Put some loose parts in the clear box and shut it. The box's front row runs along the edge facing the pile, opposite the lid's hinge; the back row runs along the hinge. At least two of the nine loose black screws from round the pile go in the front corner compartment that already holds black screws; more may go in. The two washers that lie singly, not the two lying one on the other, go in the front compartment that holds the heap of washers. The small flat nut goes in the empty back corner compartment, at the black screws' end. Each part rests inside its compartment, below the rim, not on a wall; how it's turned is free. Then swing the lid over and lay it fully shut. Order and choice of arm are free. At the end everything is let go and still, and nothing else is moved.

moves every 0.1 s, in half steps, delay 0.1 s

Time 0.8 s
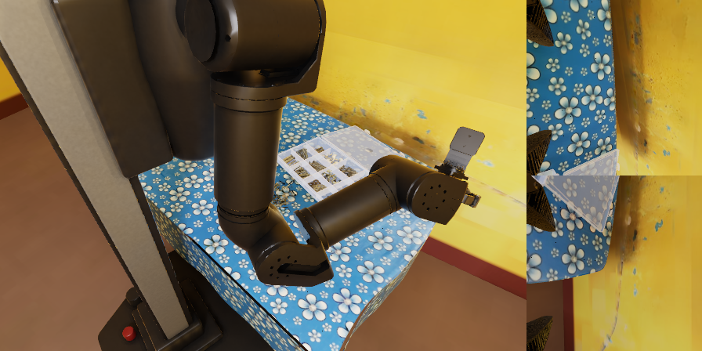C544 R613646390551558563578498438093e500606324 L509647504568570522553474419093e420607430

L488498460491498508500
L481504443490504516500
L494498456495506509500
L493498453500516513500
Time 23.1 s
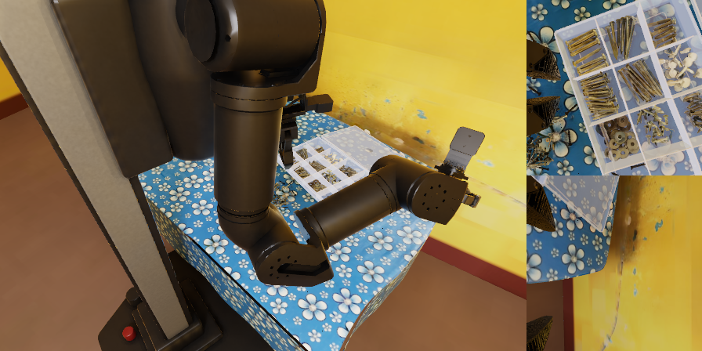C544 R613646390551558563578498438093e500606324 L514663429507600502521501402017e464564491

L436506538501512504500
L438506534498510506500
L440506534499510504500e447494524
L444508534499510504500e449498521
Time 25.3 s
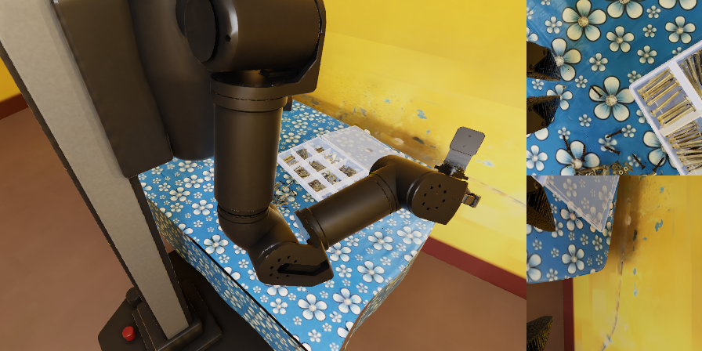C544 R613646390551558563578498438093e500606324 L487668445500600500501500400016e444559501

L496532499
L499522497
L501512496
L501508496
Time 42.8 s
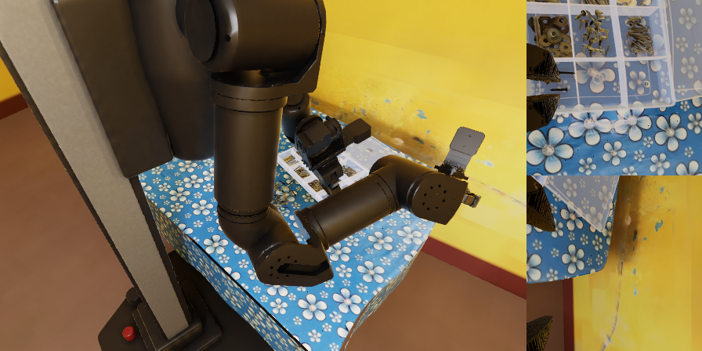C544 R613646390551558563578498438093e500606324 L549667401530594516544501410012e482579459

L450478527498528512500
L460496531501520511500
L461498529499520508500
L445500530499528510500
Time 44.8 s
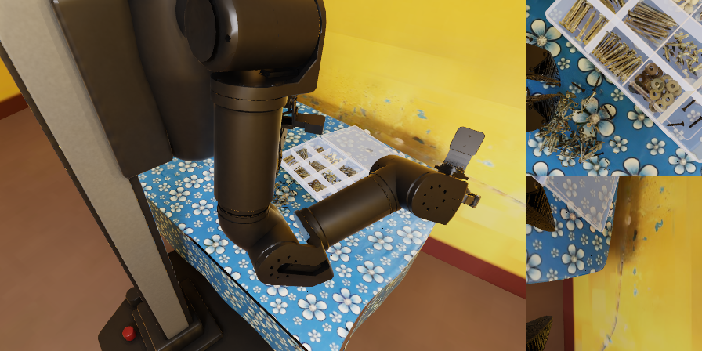C544 R613646390551558563578498438093e500606324 L507667422504600501474502403012e472564486

L487506508501510504500
L487504508499510504500
L487504508499510504500
L491502508501506504500
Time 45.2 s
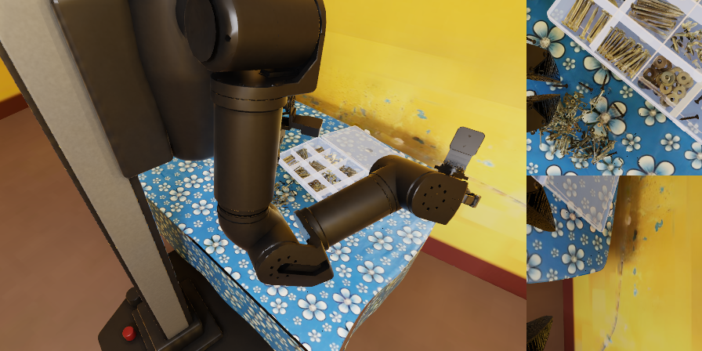C544 R613646390551558563578498438093e500606324 L505667423501600500467501405012e472563486

L496502505
hold
hold
hold
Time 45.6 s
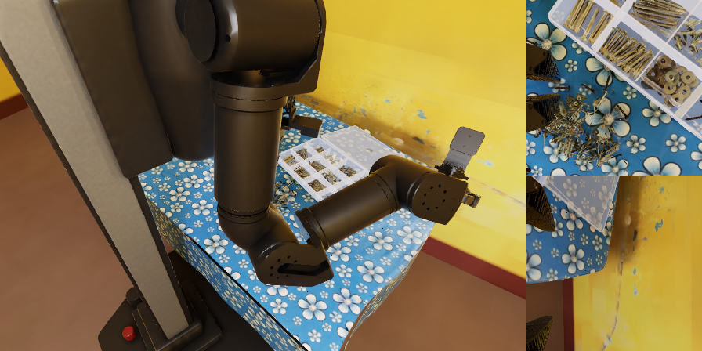C544 R613646390551558563578498438093e500606324 L504668424500600501466500406012e473563485

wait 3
L497516501500496500500
L497532501500492500500
L496532501500494500500
L496524499
L499512497
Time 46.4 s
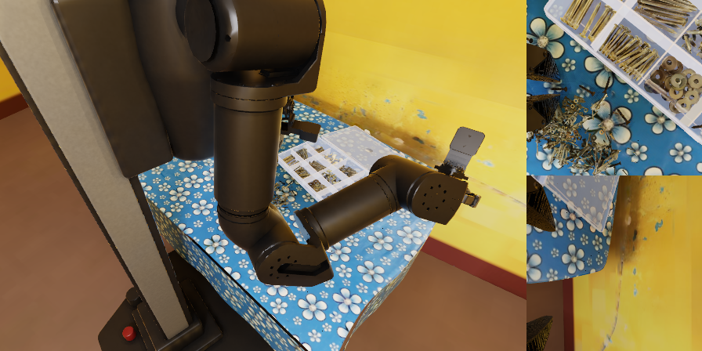C544 R613646390551558563578498438093e500606324 L504672424500600501469501405012e472565485

L499508497
L499504496498498499495
L499504496498500499495
L499502496498500499495
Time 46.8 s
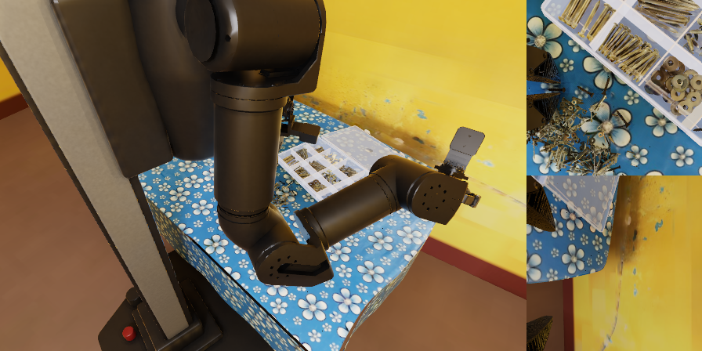C544 R613646390551558563578498438093e500606324 L504674425500600501469501405008e472566485

L498502499500498500495
hold
hold
L498494499
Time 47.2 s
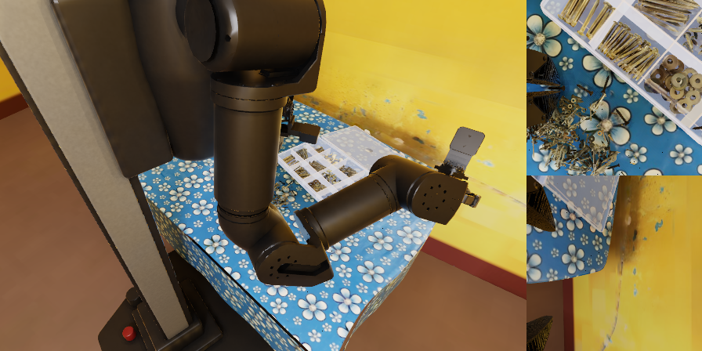C544 R613646390551558563578498438093e500606324 L504674424500600500469501405005e472566485

L498488499500500500506
L504468499
L511452499
L511466499
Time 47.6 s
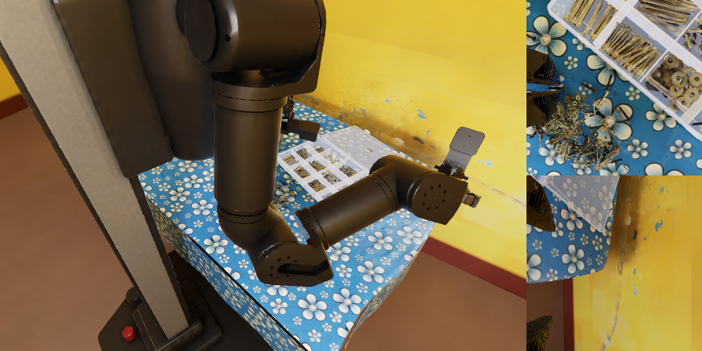C544 R613646390551558563578498438093e500606324 L504670424499600500469500405005e472565485

L506488502
hold
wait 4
L523482489498496493500
L544466477496494488500
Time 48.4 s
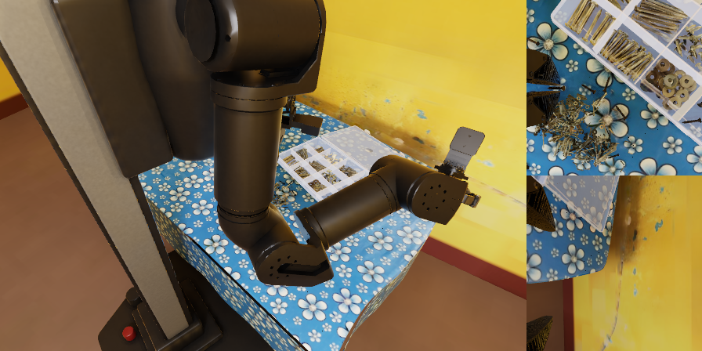C544 R613646390551558563578498438093e500605324 L505666424501600500470501405005e472563486

Re510492472 L560464468496494486500
Re512490464 L564472467498494487500
R497504497 L560478466498496489500
R498510525493504508477 L562482468496496488500
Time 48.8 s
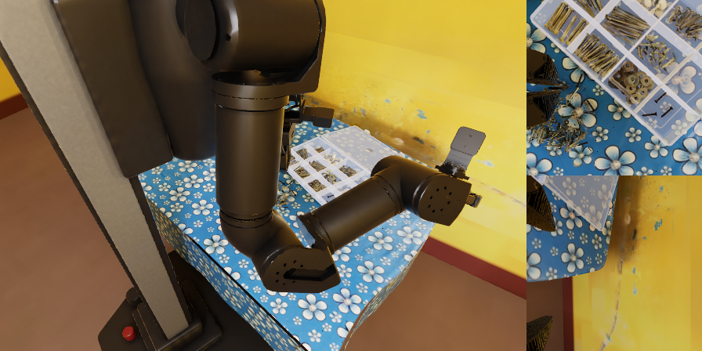C544 R614646390552558563578498438093e502605321 L516660418509600499473501404005e475562484

R499516546486510516477 L565484465496494488500e517514474
R503502565489510515481e564498528 L562486466497494490500e516518472
R506502570489508513470e569494534 L557494462497496490500
R506512568485508514477 L561500464498496489500
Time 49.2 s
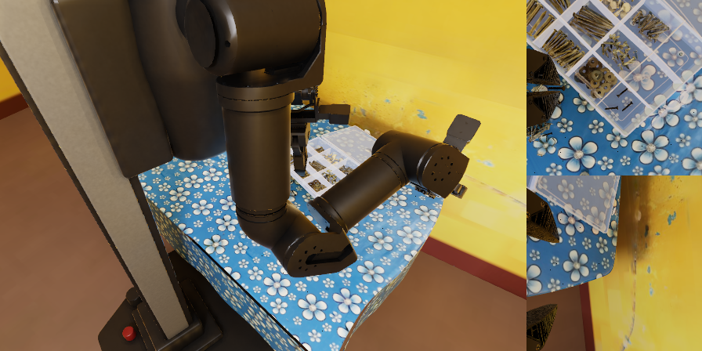C544 R613650397549569554573501432069e509605328 L528657412517599497477501403005e479564480

R503516577484508516482 L562502462495494490500
R502508551490504509493 L536500476498496495500
R505510546491504508476 L535512478498498493500
R505526548485510514477e551478562 L545526473497496490500e505532466
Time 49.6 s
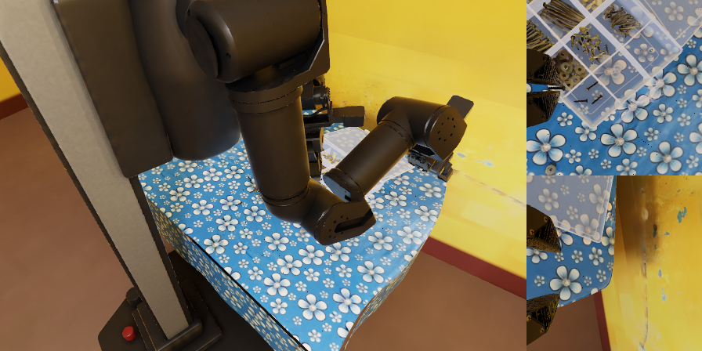C544 R614652409545577545569501428046e520603341 L538658407523597496480501402005e482566474

R500522574485508518482e558468583 L550532466497494490500e506538458
R504508544490504509493 L525520475497496497500
R505512540489506509491 L515526482496498494500
R504528537485510514492 L514538490496496492500
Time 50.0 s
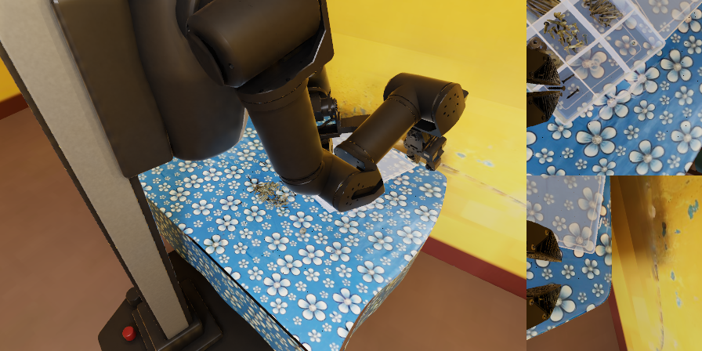C544 R614656420540585536565502424025e527599355 L546662403529596496482501402005e483570469

R501518553489508513494e543456565 L505544491498496495500
R505516535488508511500e547458537 L505536491498496495500
R506512508492504506500 L503518491e487526489
R507510504494504506500 L498508493500500500514e488520492
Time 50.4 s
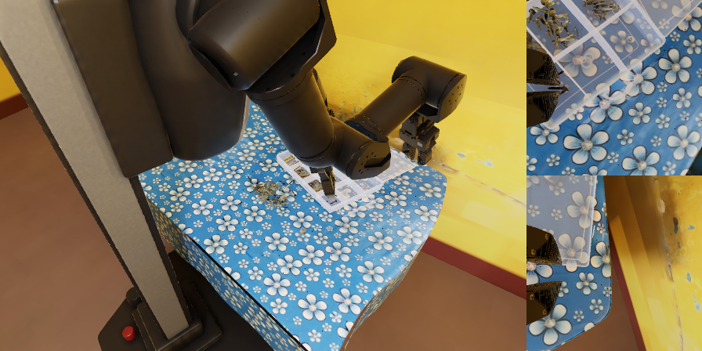C544 R613659430534590528561502421019e534591367 L548669402533594495485501401005e482574467

R507516504491506508500 L499502496498500499507
R504512512491506508500 L500502500500500500505
R500510513493504508500 L499504497
R499512508494502506500
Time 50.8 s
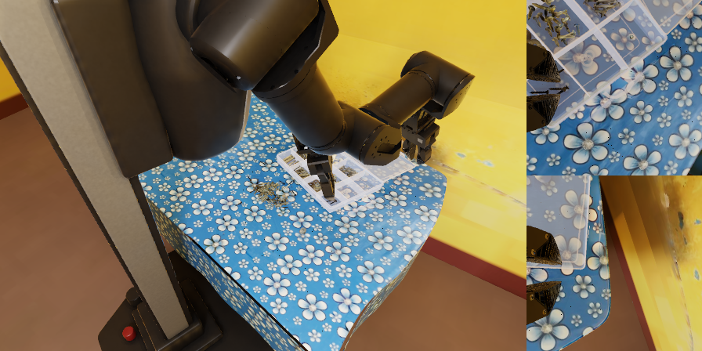C544 R614662432531593523558501418019e539586371 L548670402534594495485501401012e480576466

R499510508494502504500
R497510508494504506500
R498510506494504506500
R501506503496502505500 Le492512497
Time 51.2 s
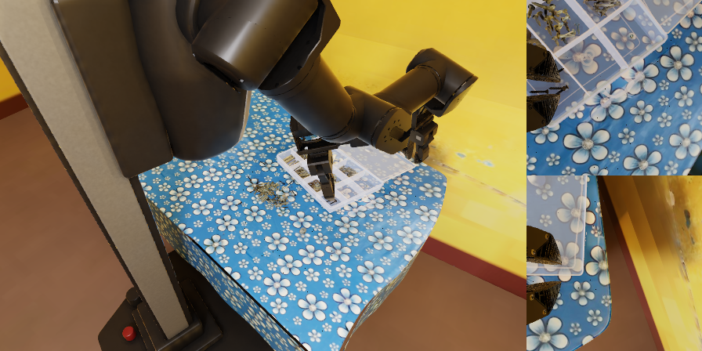C544 R614664435527594519556500417019e543580374 L548670402533594495485501401012e480576466

R499504496 Le492512499
R501502492
R501504490 L501502504
R501504490 L501502504
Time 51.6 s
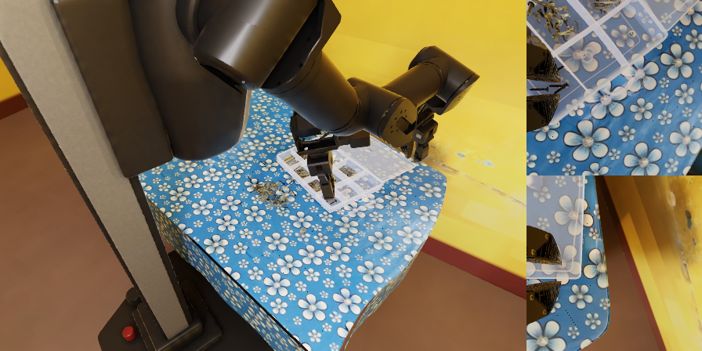C544 R614664436526595518556501417019e545577375 L548670401533594495484500401012e480578465

R501504490
R505502487
R504502489
R503502492
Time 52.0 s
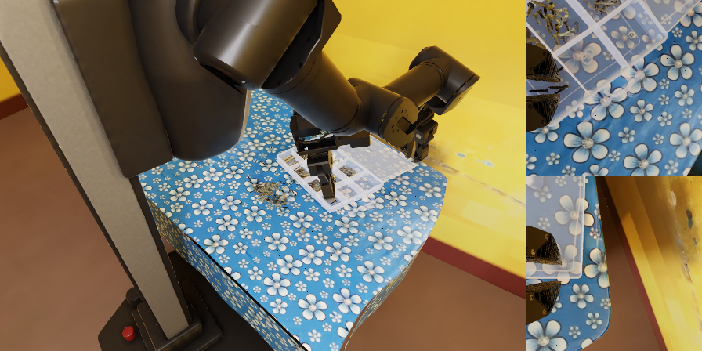C544 R614664436526595518556500417019e545577375 L548670401533594495484500401012e480578465

R499504496
hold
hold
hold
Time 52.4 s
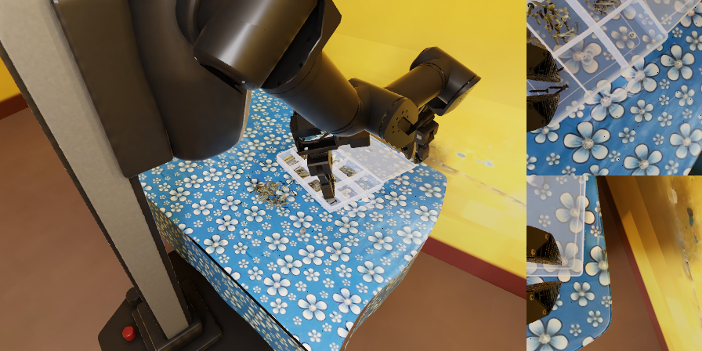C544 R614664435526595518556500417019e545577375 L548670401533594495484500401012e479578466

hold
R502520501 L500472500
R504540499 L500446500
R504536495 L494442523497494501500
R505520498 L481458549499488504500
R506506502 L483476551501490504500e469502534
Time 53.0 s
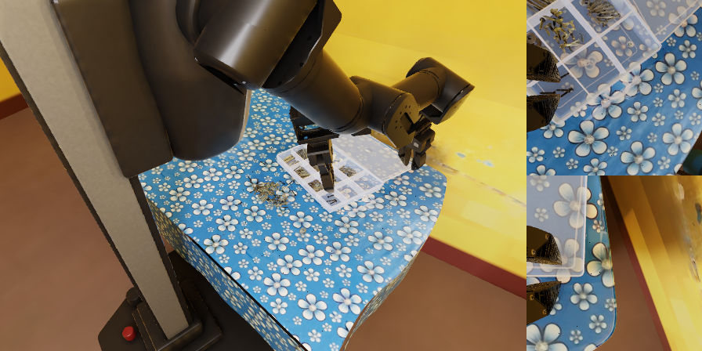C544 R614671435525595517556500417019e546576375 L546662405532595496487500401012e478576469

R504504501e511494491 L481476544499490504500e468504531
R503502503e514494490 L475472549497486503500
R508502494 L479476550499488504500
R505500498499500497493 L479472548499490504495
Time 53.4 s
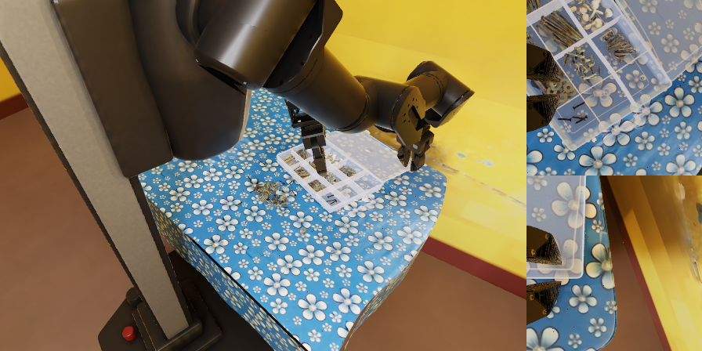C544 R614672436525595518556501417019e548575375 L541657415529596499496500400012e472575477

R503500499498500499493 L478464552500488506495
R500500500500500500489 L481468549501488504500
R501500498500500500491e507498492 L486462542499490502495
R501500498500500500493e510498489 L481454544499488504500
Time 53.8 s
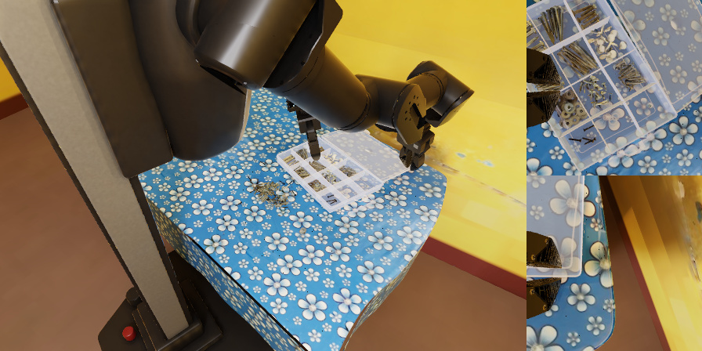C544 R615672435526595518556500417007e548574375 L537652425525597501504500400004e467573484

R503500497498498499496 L488456542499488504500
L490450535501488504500
L488440530501488504500e496454530
L493444525499490502500e500448532
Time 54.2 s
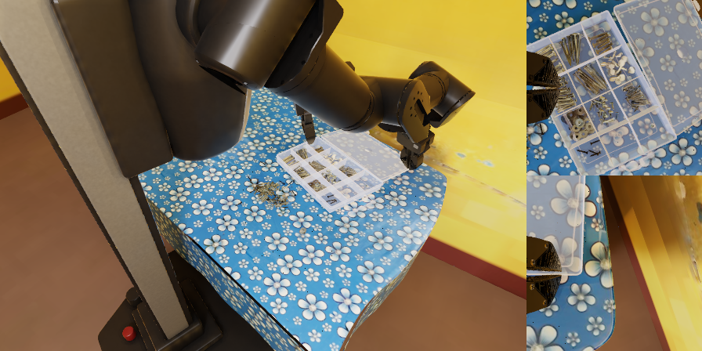C544 R615672435526595517556500417002e549574373 L533642432520598502512499401000e463568489

R500492500504500495498 L497442522501488503500
R500484500508500490498 L495434513500486506500
R500488500507500492498e491542451 L500442506499490504500e512450515
R496480499511500487498e484550435 L505470504e512450515
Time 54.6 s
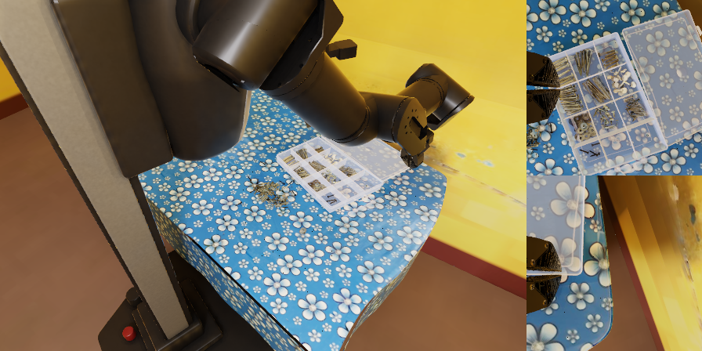C544 R615670435530593520556500417002e546580368 L531631436516599503521500402000e463560493

R496468499514500477498 L501494504
R492466497517500474498
R488466498519498477498 Le509468505
R488466498519498477498 Le511460506
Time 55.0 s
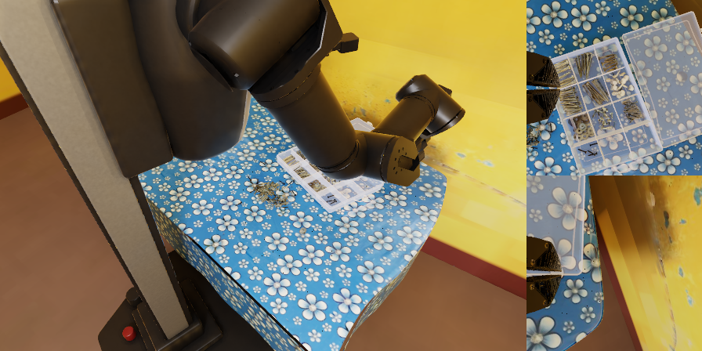C544 R615664435544585528555499417003e540591355 L532629436516599503522500402000e465555495

R486468497519498477498e467532423 L501498504
R485468495517498476498e469524424
R483470494517498476498
R479470495517498476498 Le511460504
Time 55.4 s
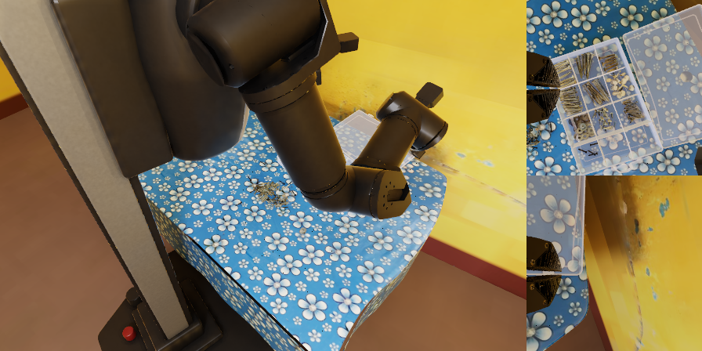C544 R614656434558572539556500417003e533598340 L532629437516599504522500402000e466551495

R477472492517498476498 Le514454503
R475474492516498478498 L501498504
R473476491516498478498
R472476490516498478498
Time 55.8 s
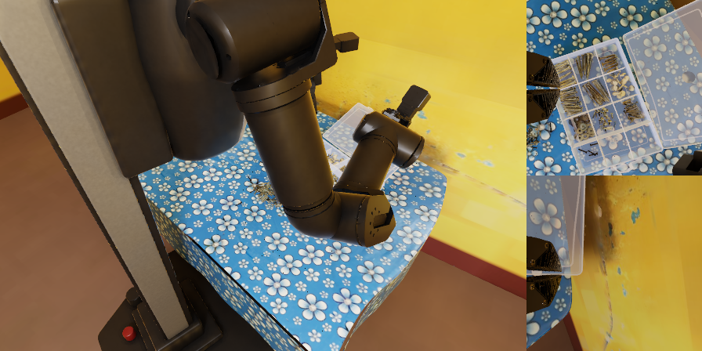C544 R612649432570555546556500417003e525601329 L532628437516599504522500402000e467546496

R470476490516498478498 Le510468501
R470478490516498478498 Le511466499
R470478490518498479498 L501500504
R468480489518498479498
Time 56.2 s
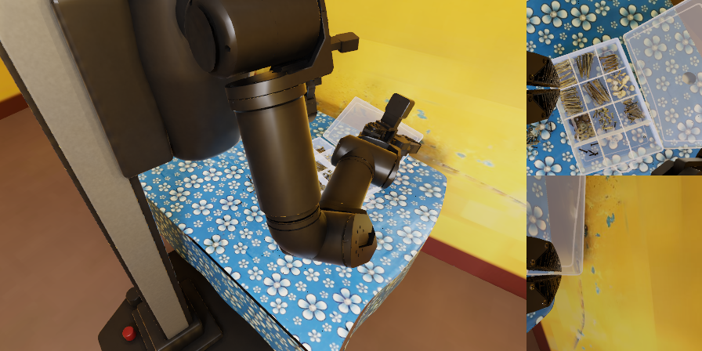C544 R608642430578535552556500417002e517602321 L532628437516599504522500402000e468543496

R468482487516500478498
R470486488515500480498
R473490491513498486498 Le509474499
R477494492510498489498 Le509474499
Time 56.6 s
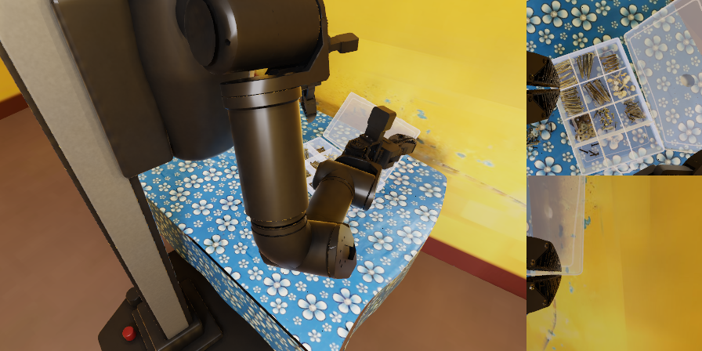C544 R604637427582516555556500417003e511603318 L532629436516599503522500402000e468542496

R484498497506500494498 L501498504
R487500500506500496498
R485498499506498494498
R484496497509498492498
